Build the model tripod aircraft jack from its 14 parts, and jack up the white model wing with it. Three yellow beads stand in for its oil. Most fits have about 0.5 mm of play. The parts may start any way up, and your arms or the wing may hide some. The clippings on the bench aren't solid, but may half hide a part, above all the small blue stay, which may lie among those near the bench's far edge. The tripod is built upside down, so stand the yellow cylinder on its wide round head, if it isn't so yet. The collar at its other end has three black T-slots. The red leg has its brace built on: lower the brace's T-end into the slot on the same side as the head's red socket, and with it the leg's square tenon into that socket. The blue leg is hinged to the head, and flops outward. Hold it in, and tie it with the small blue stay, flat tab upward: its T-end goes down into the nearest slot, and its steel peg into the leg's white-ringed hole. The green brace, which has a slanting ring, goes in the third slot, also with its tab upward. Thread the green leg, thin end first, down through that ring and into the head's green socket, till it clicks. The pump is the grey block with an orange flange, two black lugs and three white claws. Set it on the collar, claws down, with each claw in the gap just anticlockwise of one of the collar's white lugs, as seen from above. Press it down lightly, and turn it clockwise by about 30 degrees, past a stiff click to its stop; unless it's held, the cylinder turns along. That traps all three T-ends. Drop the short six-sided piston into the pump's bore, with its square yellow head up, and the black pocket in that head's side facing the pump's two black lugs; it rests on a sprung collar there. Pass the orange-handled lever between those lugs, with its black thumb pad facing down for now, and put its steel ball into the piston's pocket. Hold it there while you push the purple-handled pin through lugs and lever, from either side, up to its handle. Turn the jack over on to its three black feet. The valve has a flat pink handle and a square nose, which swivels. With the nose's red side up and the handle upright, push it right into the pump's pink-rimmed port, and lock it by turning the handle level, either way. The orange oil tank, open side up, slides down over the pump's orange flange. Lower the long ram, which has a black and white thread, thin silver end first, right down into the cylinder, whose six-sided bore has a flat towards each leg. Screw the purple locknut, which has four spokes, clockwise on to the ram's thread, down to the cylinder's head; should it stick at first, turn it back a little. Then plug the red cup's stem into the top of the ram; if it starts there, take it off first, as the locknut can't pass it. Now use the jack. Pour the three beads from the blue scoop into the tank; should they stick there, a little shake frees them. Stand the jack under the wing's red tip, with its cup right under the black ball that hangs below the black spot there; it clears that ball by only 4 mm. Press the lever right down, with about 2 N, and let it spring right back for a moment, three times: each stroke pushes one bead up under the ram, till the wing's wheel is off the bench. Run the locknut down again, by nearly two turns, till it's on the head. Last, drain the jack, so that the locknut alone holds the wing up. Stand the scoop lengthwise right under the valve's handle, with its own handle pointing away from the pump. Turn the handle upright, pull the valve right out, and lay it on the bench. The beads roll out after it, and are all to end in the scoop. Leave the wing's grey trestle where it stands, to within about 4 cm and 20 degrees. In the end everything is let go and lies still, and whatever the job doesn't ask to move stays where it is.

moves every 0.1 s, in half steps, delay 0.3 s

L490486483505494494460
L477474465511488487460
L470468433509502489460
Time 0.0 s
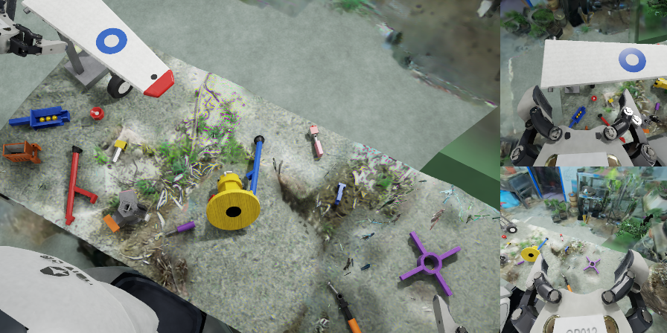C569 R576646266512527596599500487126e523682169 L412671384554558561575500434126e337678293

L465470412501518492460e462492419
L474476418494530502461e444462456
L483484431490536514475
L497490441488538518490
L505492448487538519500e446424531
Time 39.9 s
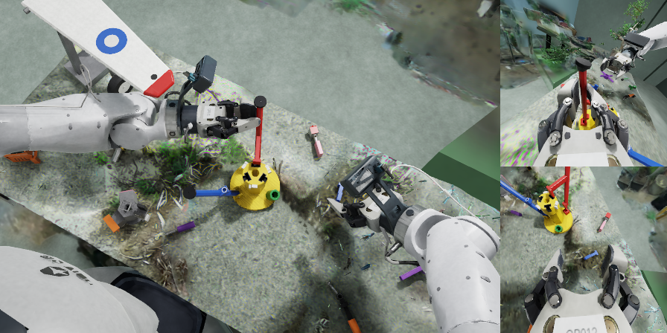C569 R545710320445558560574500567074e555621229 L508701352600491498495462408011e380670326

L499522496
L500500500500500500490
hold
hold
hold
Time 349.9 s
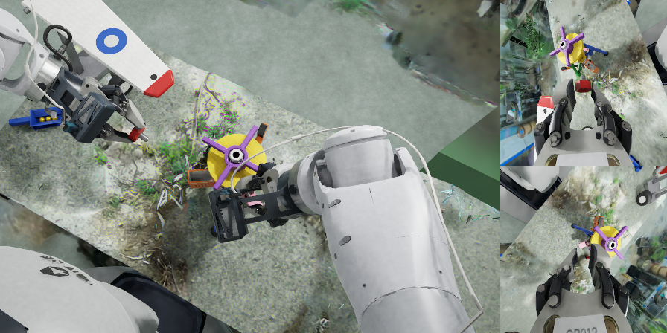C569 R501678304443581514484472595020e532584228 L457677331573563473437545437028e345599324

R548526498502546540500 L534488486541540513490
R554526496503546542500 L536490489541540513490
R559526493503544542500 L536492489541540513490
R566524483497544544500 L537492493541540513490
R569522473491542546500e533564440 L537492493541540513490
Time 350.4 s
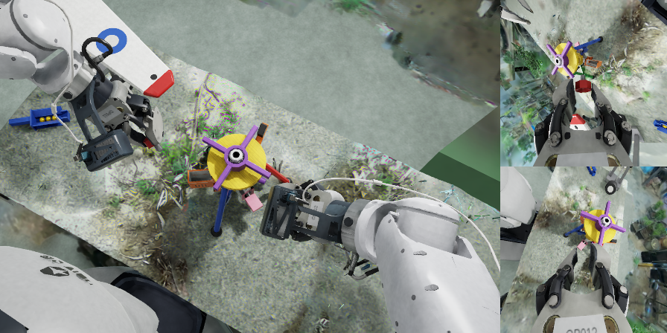C569 R512682304429557542532474591020e544595219 L464675327554581476416551482028e361588325

R554526472488530535500e524550458 L541492495543540512490
R534528478487520526500 L544494496543540512490
R515516490492510513500 L545496498543540512490
R505510494 L546498499543538512490
L550500501543538512490
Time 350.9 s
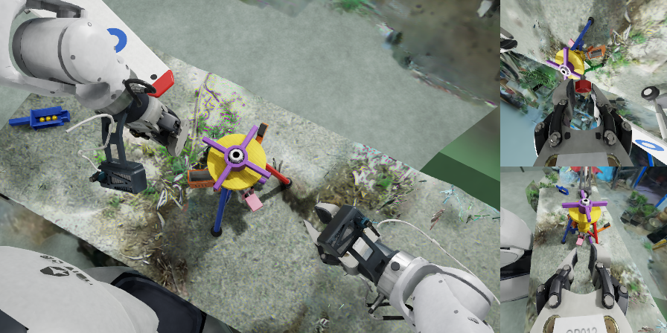C569 R526687300431535563566496575020e553608208 L473675326538592492413538531028e380579322

L553502502543540512490
L564510504540538511490
L573518507539536509490
Re496492512 L562536505522520504490
Re498490514 L548552502506506501490
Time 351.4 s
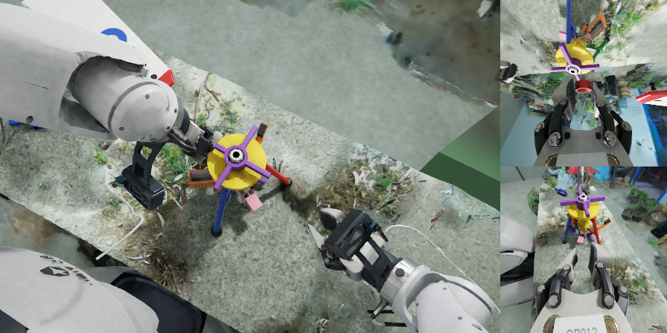C569 R527689299431534564568500573020e553609207 L485675327529594517429510569028e399574314

L522536504
L508514504
L501500504
hold
hold
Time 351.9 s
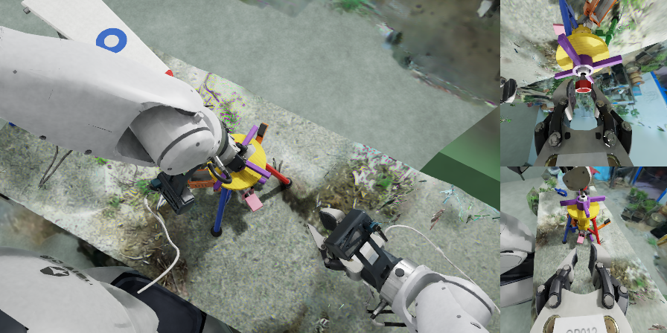C569 R527689299431534564568500573020e553608209 L496683327529592525438498578028e414578310

hold
hold
L501500502502500499490
L501500502503500498490
L500502503
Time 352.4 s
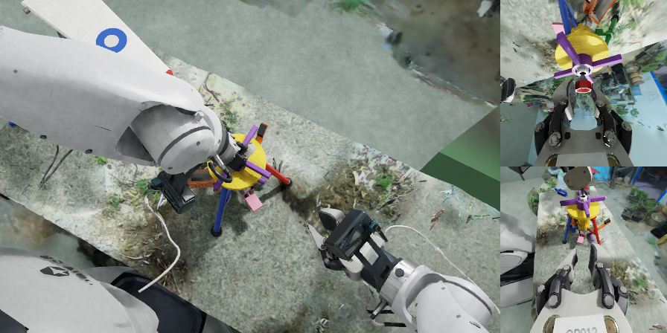C569 R527689298431534564568500573020e553608209 L496683328529592525438498578028e414579310

L500504500
L500506500
L501506502
L500506500
L500506500
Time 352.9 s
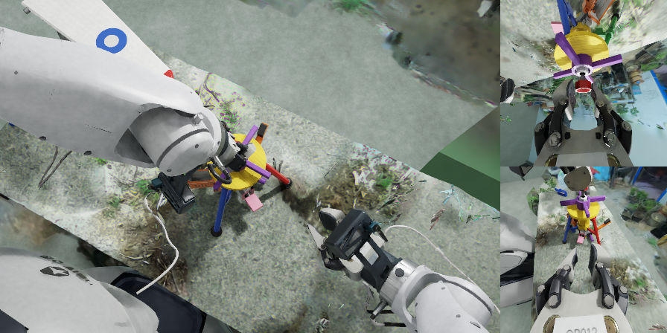C569 R527689298431534564568500573020e553608209 L496684328530592526438498578028e414579310

L501506502
L500508500
L500508500
L500508500
L500508500
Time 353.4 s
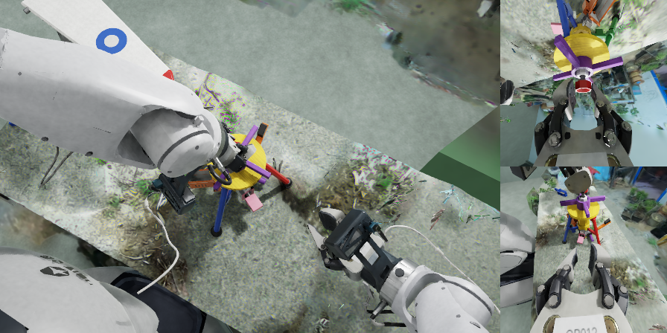C569 R527689299431534564568500573020e553608209 L496685328530592526438498578028e414579311

L500510500
L500510500
L500510500
L500508500
L500508500
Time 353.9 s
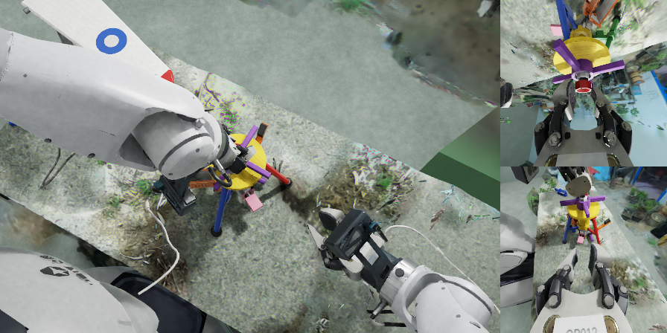C569 R527689299431534564568500573020e553608209 L496687328530592526438498578028e415580311

L501506502
hold
hold
hold
hold
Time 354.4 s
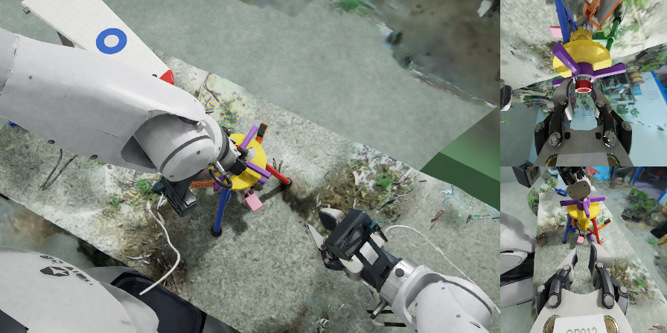C569 R527689298431534564568500573020e553608209 L497688328530592526438498578028e416581312

L498502501500498500514
L498502501500498500512
L498502501500500500510
L500498500
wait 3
L495480493
L489462488
L487452485
L487452485
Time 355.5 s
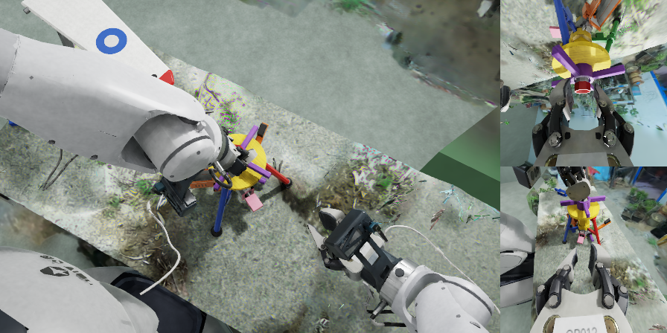C569 R527689298431534564568500573020e553608209 L496688328530592527437498578038e415581312

L493470490
L499488496
hold
hold
R487498502499510506500 L478492503496492501493
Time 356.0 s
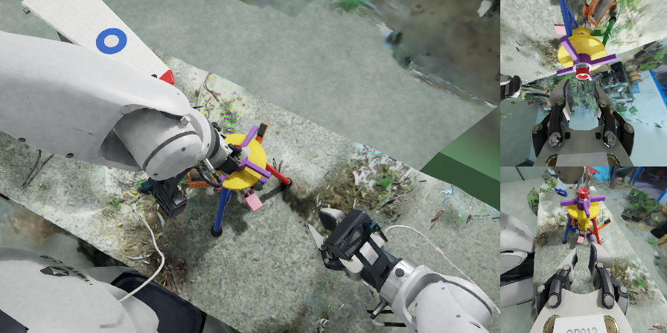C569 R527689298431534564568500573020e553608209 L494680326530592527437498578038e410575309

R475496503499522513500 L454486508492482499493
R441508500498534518500 L427492518483466500500
R416522503497542520500 L409502523476454500500
R389538493496532515500 L402512528474448499500
R381546484496522508500e521564478 L400518529474448499500
R381552477497510502500e525578490 L398524529472448498500e426500516
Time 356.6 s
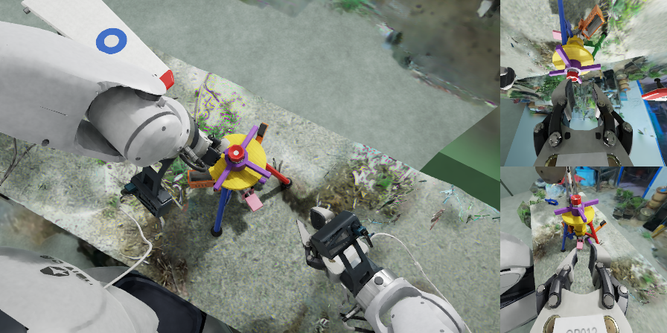C569 R521690300443529577581506558020e553609206 L483678327526594522425505565032e401574312

R382550476498500497500 L396528530472448495500e422502511
R388558474499492491500 L395528535475448496500
R387560472499486488500 L396532532474448494500
R408556477497486490500 L397534531473446492500
R425546484498488494500e498544570 L396536530473446492500
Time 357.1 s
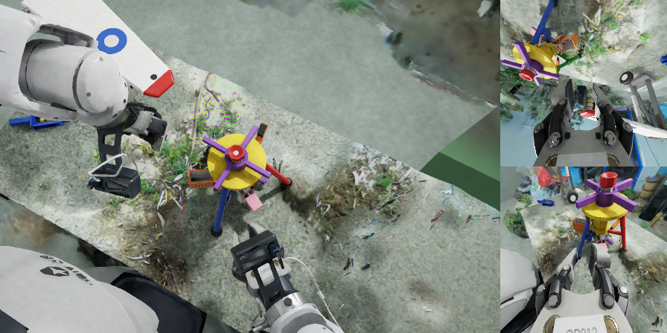C569 R494703297454530584589506546020e557622206 L458683334521597509404519522032e382575318

R461526493499494496500 L397536531474446491500e409530496
R486508498 L397538531474446491500e410532490
L396540532476446490500
Re497490517 L397542531476446490500
Re496488522 L398542533476444490500
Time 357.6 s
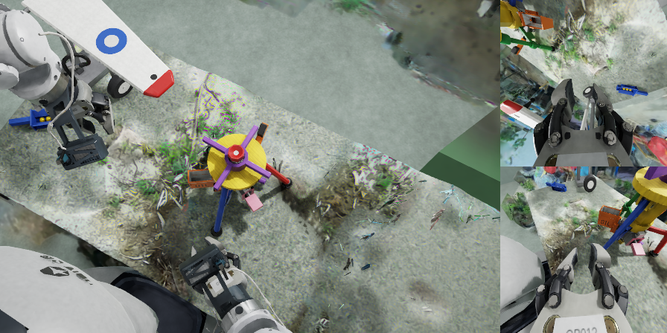C569 R477713293450535580585500553020e558633220 L433691341527596497408525471032e358583319

L399542535477444489500
L399546535477444489500
L398548533479442491500
L397550534480442492500e464526477
Re495488523 L398552536481444491500e476520483
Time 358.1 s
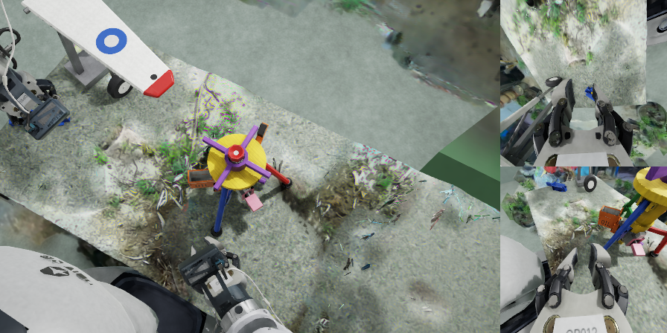C569 R477713293450535580585500553020e557632222 L409701349539592493435522427032e337594314

Re494488526 L398556536483442493500
L398558533482442496500
L403564532483444497500
L406568533485442496500
L426566523489458498500
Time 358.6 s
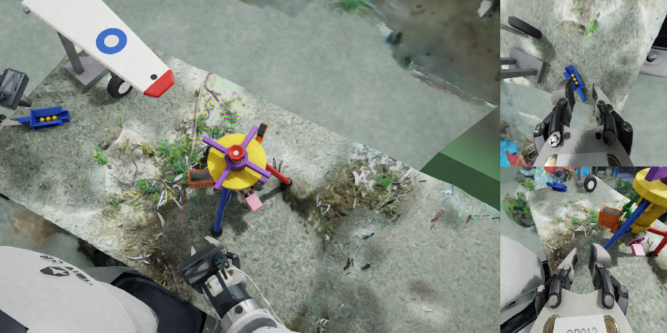C569 R477713293450535580585500553020e557630225 L385713358549587499481510402032e328602310

L443560516493474500500
Re496492518 L474534509496486501500
Re496492515 L489512505
hold
hold
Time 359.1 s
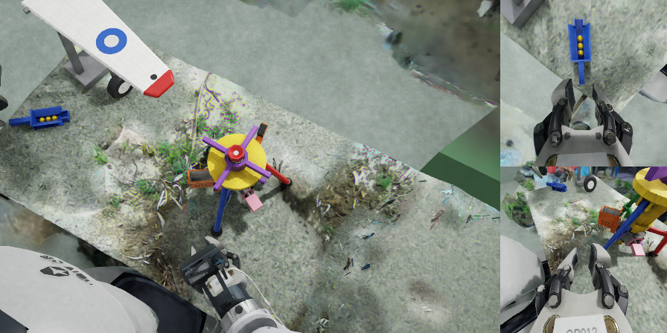C569 R477713293450534580585500553020e557630225 L368727364550586509517500401032e323613309

hold
hold
hold
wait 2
L511520502500502497494
L522542504502502496494
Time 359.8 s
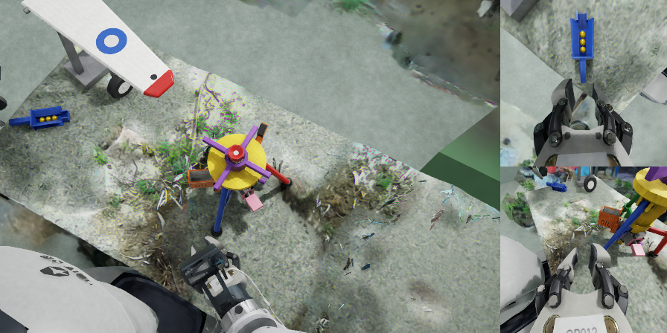C569 R477713293450535580585500553020e556629227 L367728365550586509518500402032e322615308

L520530503
L516512506
L510510507
L512516504
L513514505
L509506506502500499474
